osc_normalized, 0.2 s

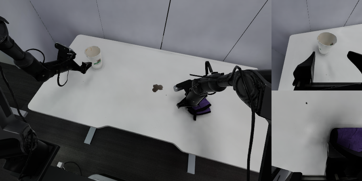R 377 -195 20, 9 -4 -100, 58 -81 9, 9. L 434 376 130, 83 -22 -52, -26 -97 1, 99. Camera 13 -22 685, 49 13 -86, 26 -97 0

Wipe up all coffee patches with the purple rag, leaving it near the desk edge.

[0.197, 0.130, 0.103, 0.121, 0.035, -0.123, 1.00, 0.000, 0.000, 0.000, 0.000, 0.000, 0.000, -1.00]
